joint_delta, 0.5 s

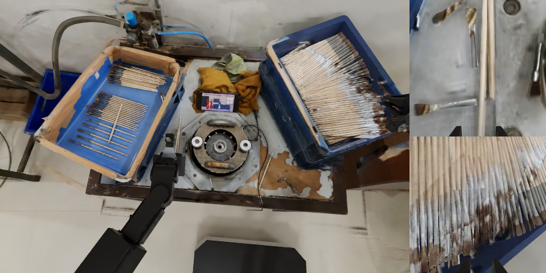R joints -102 29 77 -58 -13 67 13, 762 -166 325, 60 35 -72, 67 27 69, 14. L joints 54 -60 -65 91 76 29 -52, 627 400 37, 50 2 -87, 2 -100 -1, 20. Torso joints 100. Base. Camera 457 281 886, 29 1 -96, 9 -100 1

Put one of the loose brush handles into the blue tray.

R500500500500500500500501 L495505500496500500501501 B500500500
